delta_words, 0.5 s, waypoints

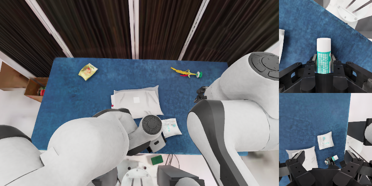R 228 547 133, 1 100 -2, 2 -2 -100, 85. L 49 839 83, 0 100 -1, -86 0 -51, 27. Camera 860, 1 93 36, 100 -1 0

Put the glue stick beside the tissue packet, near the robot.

L right 2 tipaway 1 ccw 1 close 22
